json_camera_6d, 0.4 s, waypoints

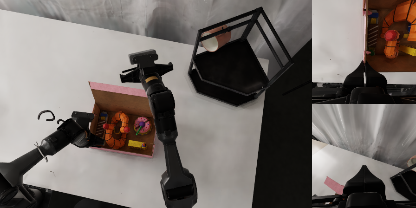R -47 -140 983, -27 -62 74, 96 -25 15, 0. L -266 146 1184, 1 28 96, 99 15 -5, 5. Camera 1272, 0 -28 -96
{"right": {"position": [-0.047, -0.140, 0.983], "rotation": [-0.096, -0.745, -0.660, 0.957, -0.252, 0.145], "gripper": 0.000}, "left": {"position": [-0.266, 0.146, 1.184], "rotation": [0.156, -0.948, 0.279, 0.988, 0.148, -0.051], "gripper": 0.005}}

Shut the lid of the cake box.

{"right": {"position": [-0.024, -0.101, 1.036], "rotation": [-0.031, -0.895, -0.445, 0.974, -0.126, 0.186], "gripper": 0.000}, "left": {"position": [-0.266, 0.146, 1.184], "rotation": [0.151, -0.948, 0.280, 0.988, 0.140, -0.056], "gripper": 0.000}}
